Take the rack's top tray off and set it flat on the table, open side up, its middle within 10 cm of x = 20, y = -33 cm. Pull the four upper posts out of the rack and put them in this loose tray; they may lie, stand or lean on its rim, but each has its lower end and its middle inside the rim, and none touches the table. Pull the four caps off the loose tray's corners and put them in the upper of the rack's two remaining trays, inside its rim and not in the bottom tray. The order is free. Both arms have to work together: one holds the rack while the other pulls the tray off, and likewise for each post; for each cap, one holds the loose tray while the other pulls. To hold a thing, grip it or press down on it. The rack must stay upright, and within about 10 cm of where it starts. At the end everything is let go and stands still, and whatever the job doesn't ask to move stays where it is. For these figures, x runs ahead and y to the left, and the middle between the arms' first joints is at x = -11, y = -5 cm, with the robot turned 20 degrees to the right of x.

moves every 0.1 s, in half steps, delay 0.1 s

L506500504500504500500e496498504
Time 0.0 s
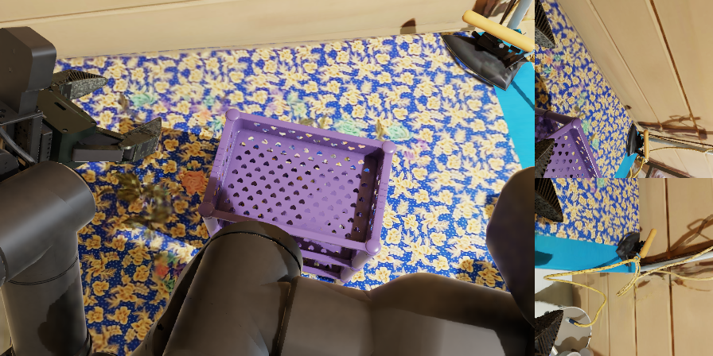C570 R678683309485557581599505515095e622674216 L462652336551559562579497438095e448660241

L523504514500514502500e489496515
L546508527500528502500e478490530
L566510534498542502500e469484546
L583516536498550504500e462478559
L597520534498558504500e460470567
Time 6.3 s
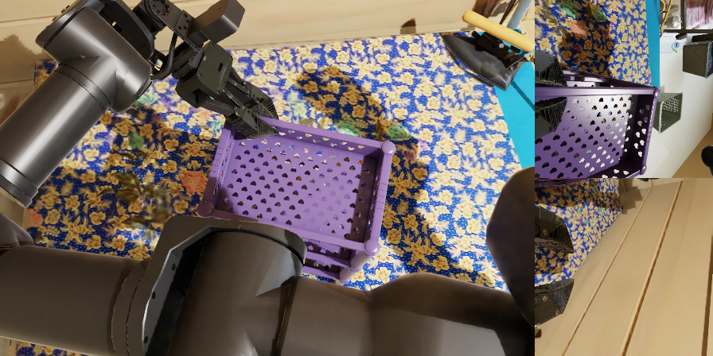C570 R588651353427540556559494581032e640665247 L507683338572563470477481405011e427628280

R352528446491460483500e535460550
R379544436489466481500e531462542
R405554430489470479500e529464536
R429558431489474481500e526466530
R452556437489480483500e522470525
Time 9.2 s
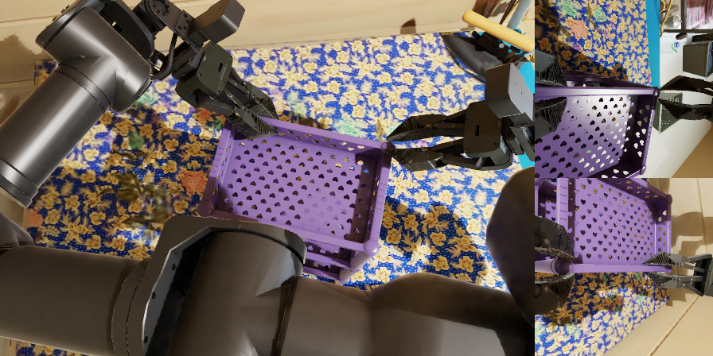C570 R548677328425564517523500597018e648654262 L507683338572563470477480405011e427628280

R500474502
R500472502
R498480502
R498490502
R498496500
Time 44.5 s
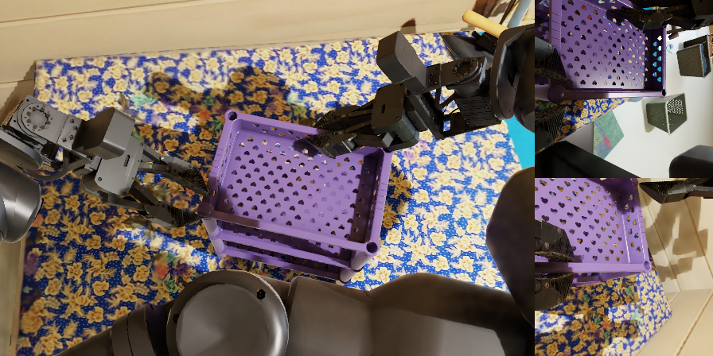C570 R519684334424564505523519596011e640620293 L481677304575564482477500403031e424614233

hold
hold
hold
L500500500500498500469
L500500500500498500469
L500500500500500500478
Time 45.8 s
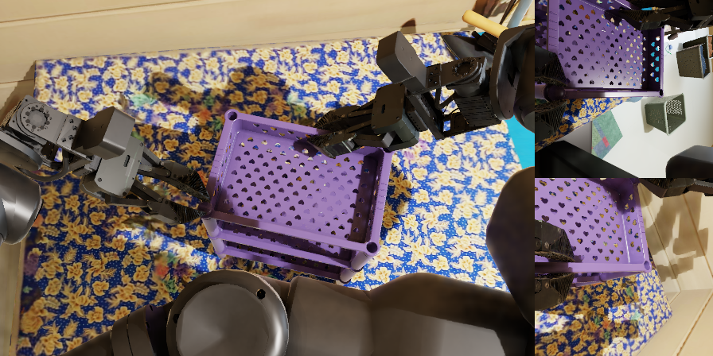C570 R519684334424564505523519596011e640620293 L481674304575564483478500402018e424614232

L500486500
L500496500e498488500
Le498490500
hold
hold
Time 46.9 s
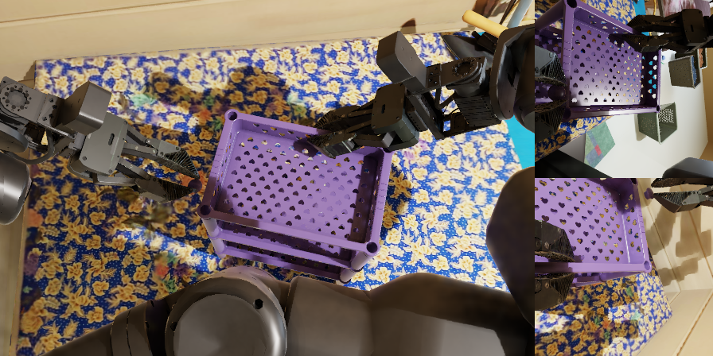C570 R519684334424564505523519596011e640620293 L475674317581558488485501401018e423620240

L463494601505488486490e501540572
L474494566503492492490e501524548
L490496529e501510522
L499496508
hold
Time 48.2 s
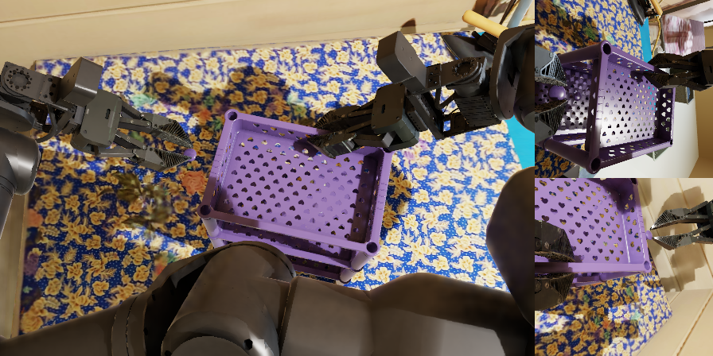C570 R519684334424564505523519596011e640620293 L477691326581558490489500401018e426634250

L611618450498514506490e536566492
L613598456502514502490e536560496
L600568465504512500490e530548500
L567538477502510500490e520530501
L532512492e510514501
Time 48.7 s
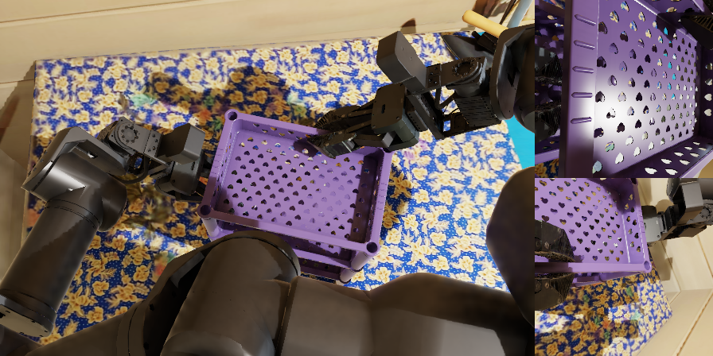C570 R519684334424564505523519596011e640620293 L500714316577561482478499402018e433646248

L510502499
hold
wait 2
L502500500500500500515
L502500500500500500515
L500500500502500500512
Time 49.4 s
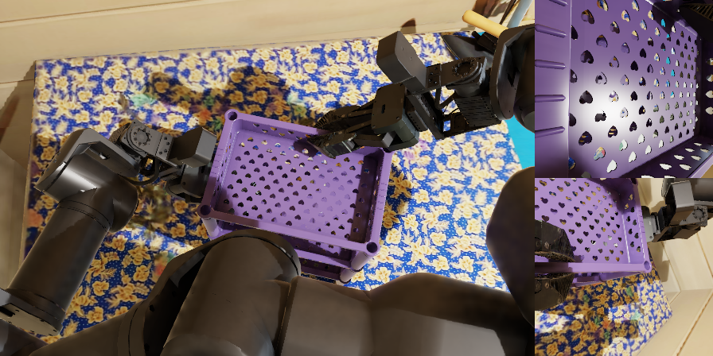C570 R519684334424564505523519596011e640620293 L501714316577561482478499403026e434647249

L500500500502500500505
hold
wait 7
L490494507500496496500e500500498
L465476522499486490500e501500490
L426454539499474484500e504500478
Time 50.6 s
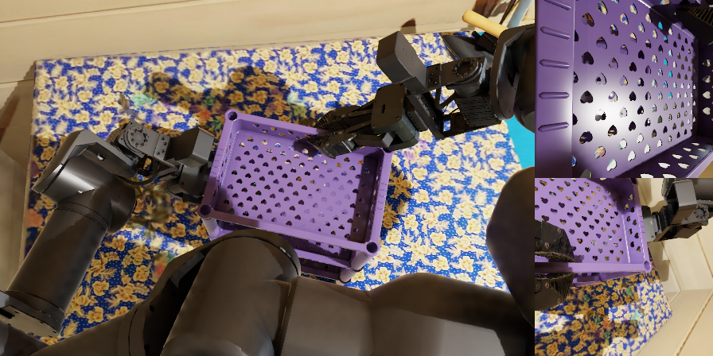C570 R519684334424564505523519596011e640620293 L499711318580558485481501402031e434647247

L389434550504464478500e506498468
L361422550510458475500e505496462
L344418537514456477500e505494460
L347420520517458481500e507494461
L370434505515464485500e506494468
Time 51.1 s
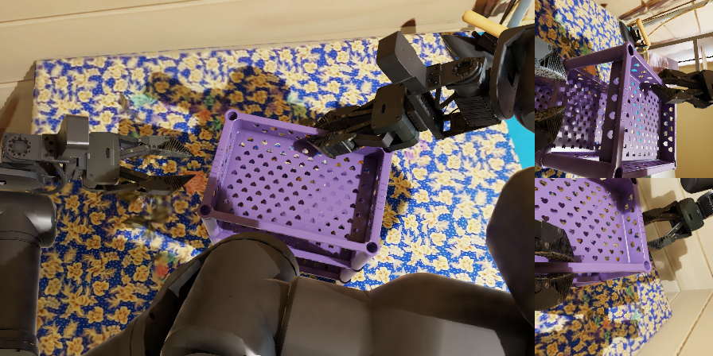C570 R519684334424564505523519596011e640620293 L465690328590539520517512402031e435647240

L416458500511476491500e502494478
L464484498504490498500e501498490
L492496499
hold
hold
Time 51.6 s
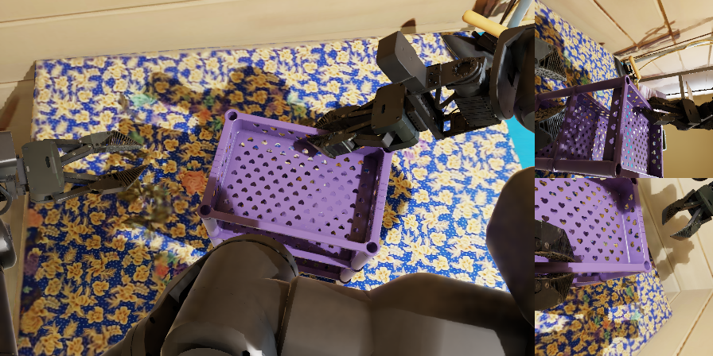C570 R519684334424564505523519596011e640620293 L455685328589534531527515405031e438648234

hold
L503528488498498500500e510510493
L513596453492490499500e536534475
L542668411484486495500e569558459
L586698382479488491500e591568456
L616670386481494487500e590560464
L597606421487498489500e565538480
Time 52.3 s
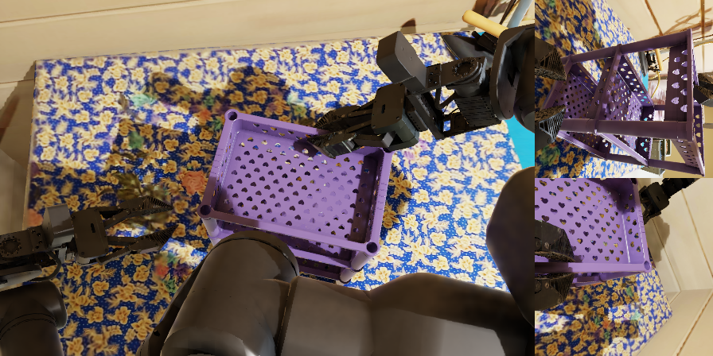C570 R519684334424564505523519596011e640620293 L470723305587536533534502406031e450657228

L544540471496500494500e528516494
L508504497
hold
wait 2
L519508509e506506504
L552524523e519516509
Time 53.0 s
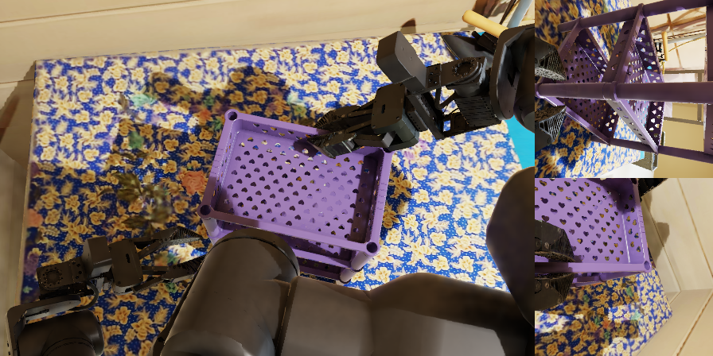C570 R519684334424564505523519596011e640620293 L476728302588535532534500406031e457661226

L564526528e525520510
L539512515e515512507
L510502505
hold
hold
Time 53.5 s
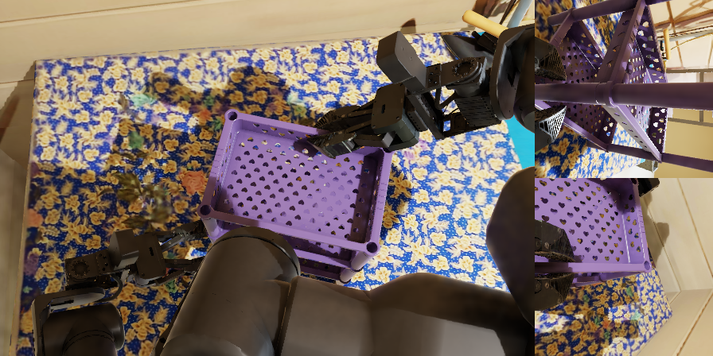C570 R519684334424564505523519596011e640620293 L484731305588534532534500406031e460663227

hold
L502500502500502500469
L502500502500502500469
L500500500500500500478
L500500500500500500483
L500500500500500500483
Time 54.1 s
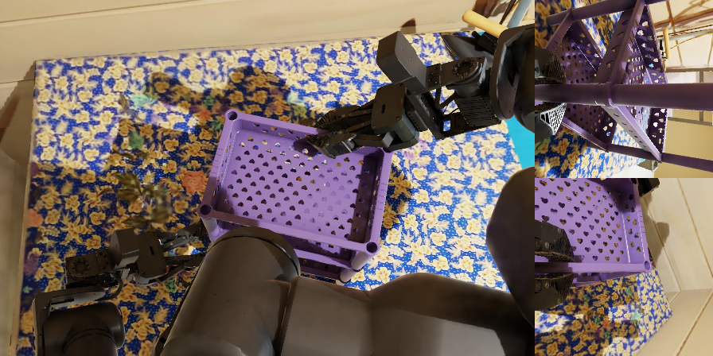C570 R519684334424564505523519596011e640620293 L484731305589534532534500406017e459663227

L500500500500500500483
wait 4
R500492500
R500484500
R498474500
R498464502
R496466502
R498470502
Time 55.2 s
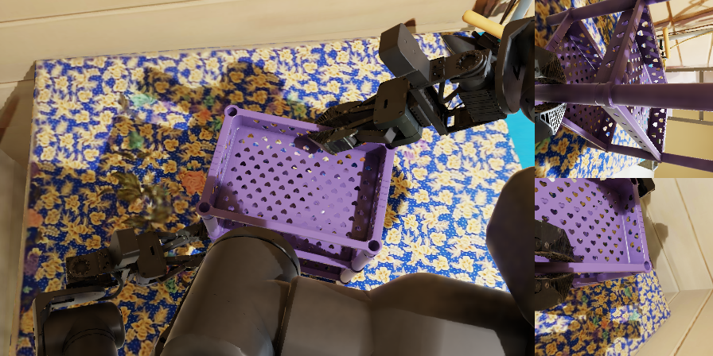C570 R519679334424565505523519596011e640618294 L484731305589534531533500406017e459663227

R500468500
R498464500
R498468500
R498480500
R500490500
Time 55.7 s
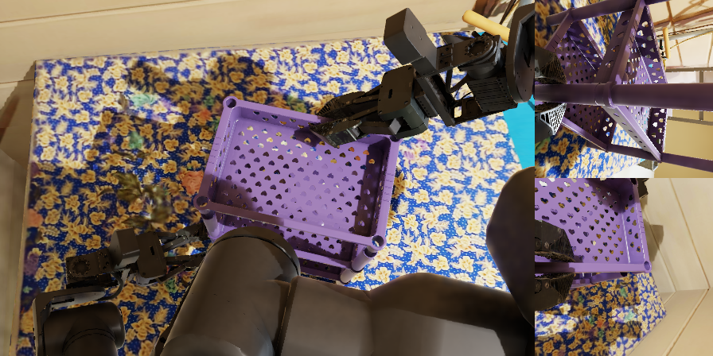C570 R519673334424565505523519596011e640615294 L484731305589534531533500406017e459663227

hold
hold
hold
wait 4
R511496519500504504490e510506493
R549490565499514512490e532518476
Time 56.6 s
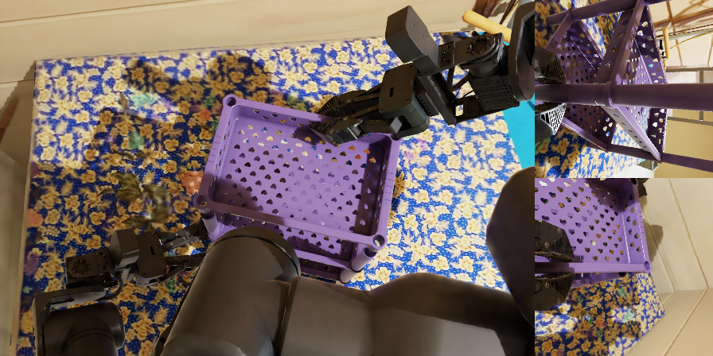C570 R520671335423564506523519596011e644616292 L484731305589534531533500406017e459663227

R608490619499528520490e561534452
R677502652501540522490e583542426
R737520646503544518490e590542406
R775538618505544510490e587534396
R774548574504540504490e573522397
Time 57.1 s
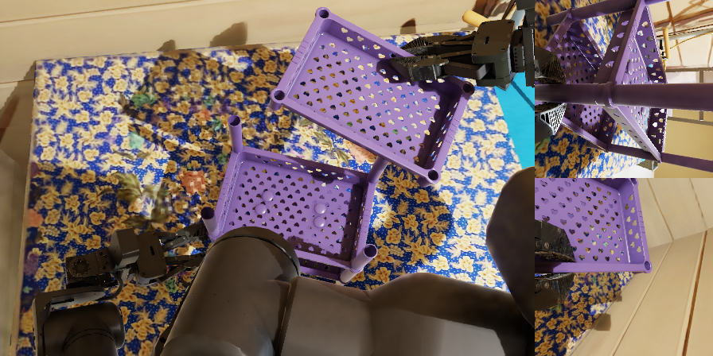C570 R565671368419550532546520586011e658622277 L484731305589534531533500406017e459663227

R733548532504530498490e554512412
R651536508500518496490e532506444
R562516500498508498490e512502477
R512504499
hold
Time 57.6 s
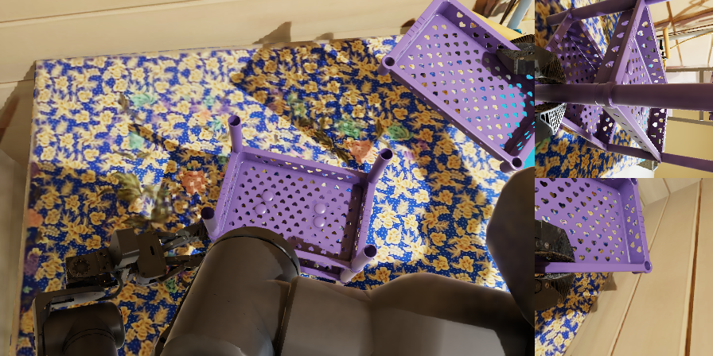C570 R598677372426550544559518579011e667626263 L484731305589534531533500406017e459663227

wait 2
R508530495e498512496
R529600482500498496490e491540487
R552692444493496488490e484572471
R556760388485492485490e477590453
R545776337481486485490e472592442
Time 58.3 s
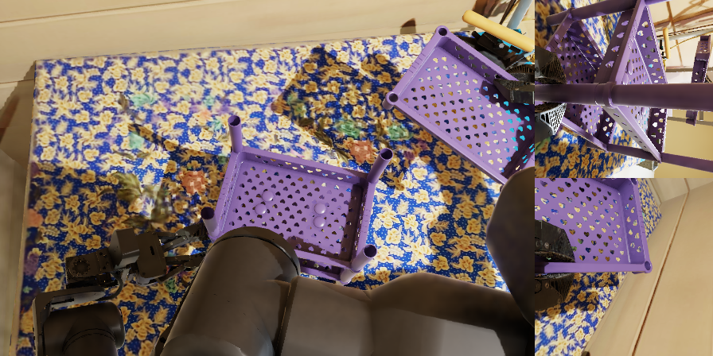C570 R607708363428556540556513582011e665634259 L484731305589534531533500406017e459663227

R520668384483492493490e483554461
R510630387484490495490e486540467
R506594407494488494490e486532473
R505572431490496497490e493520478
R499518480
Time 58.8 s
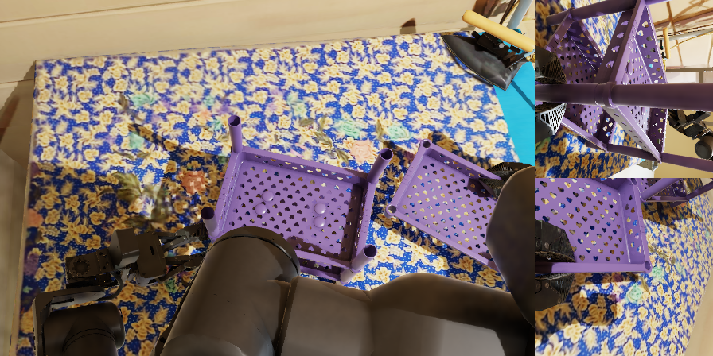C570 R611741336429564527550519585011e661646251 L484731305589534531533500406017e459663227

hold
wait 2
R500514504e490508507
R502546506e469526520
R500572500498500498490e454538529
R493566490e459532523
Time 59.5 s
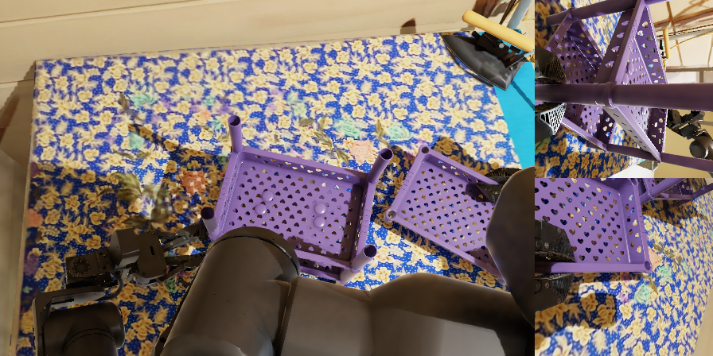C570 R612748338429564528550518585011e657650253 L484731305589534531533500406017e459663227

R491534491e479516509
R498512494
R500504498
hold
hold
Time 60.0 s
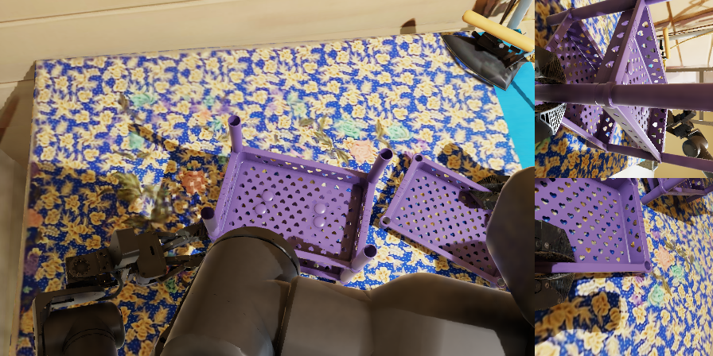C570 R611753337429565527550519585011e653653255 L484731305589534531533500406017e459663227

hold
hold
R500500498498500498529
R500500498498500498529
R500498500500500500524
R502502500500500500509
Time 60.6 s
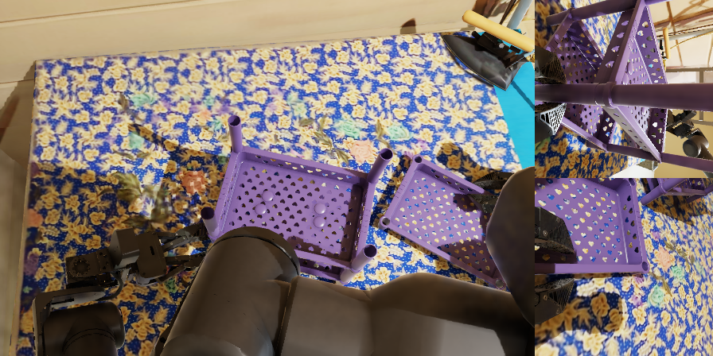C570 R611752337429565527550520585037e653653255 L484731305589534531533500406017e459663227

hold
hold
hold
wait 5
R486476503504496504500e509494491
R458428507515490511500e526484476
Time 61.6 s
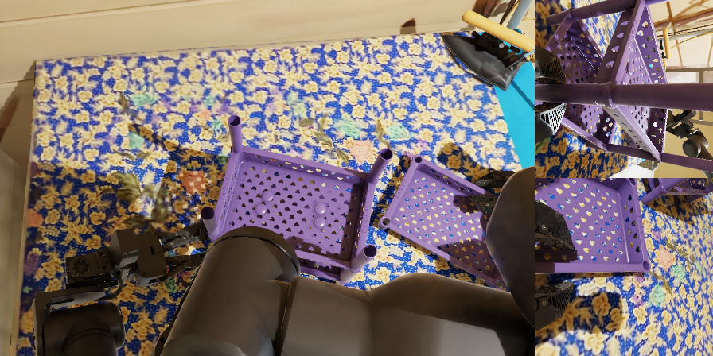C570 R610751337428564526549519585038e654652254 L484731305589534531533500406017e459663227

R453414509517490511500e530482472
R478452503508496505500e517490483
R498488498
R504502498
hold
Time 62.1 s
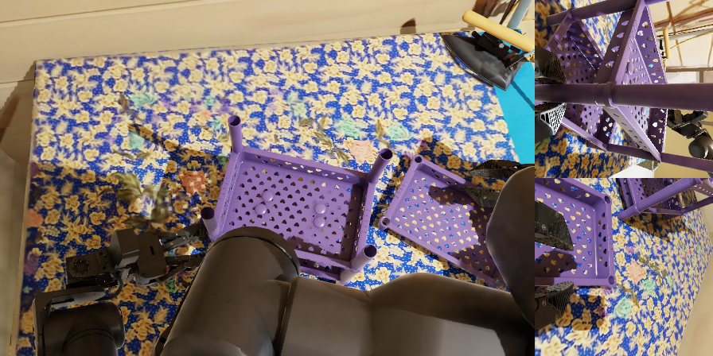C570 R604741338424559528544515589038e657651251 L484731305589534531533500406017e459663227

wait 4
R477494488502496504500e498504494
R417474456505484518500e495516480
R348446410510470533500e487528463
R305414371515460545500e480536445
R299382345518458553500e477540433
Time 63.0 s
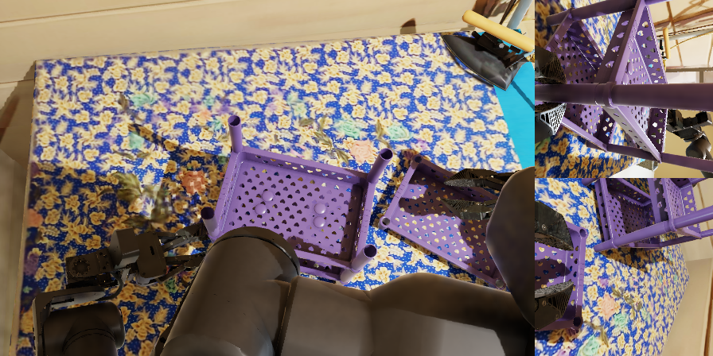C570 R578729322409539515523514596038e656654244 L484731305589534531533500406017e459663227

R323358342520462555500e477536427
R362356353522468551500e477528431
R406376382519478541500e482520443
R449422427512488525500e487512463
R482468469503496510500e495504484
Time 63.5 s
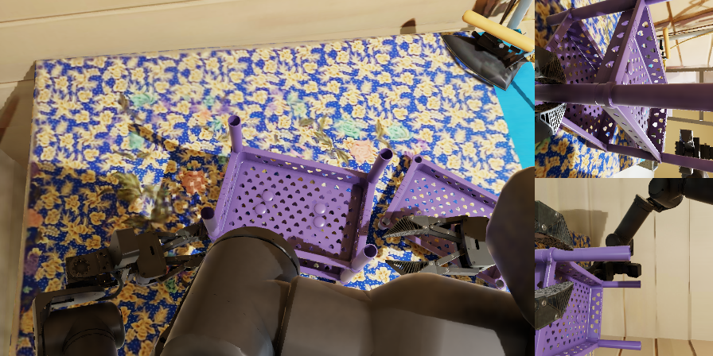C570 R547698290400501494494500600038e651661231 L484731305589534531533500406017e459663227

R496492494
hold
hold
hold
R482500499e490508503
R450504495e476518506
